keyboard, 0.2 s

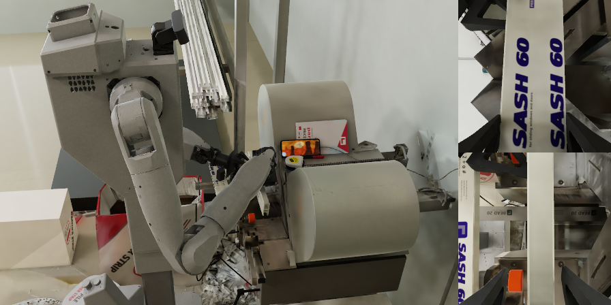R 113 1179 1507, -8 89 45, 99 1 15, 49. L 85 1197 1625, 89 6 -45, -6 100 0, 56. Camera 1340, 0 56 83, 100 0 0

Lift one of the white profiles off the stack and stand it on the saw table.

R> d1 f2 s1 x43 L> d2 f1 s2 l2 x41
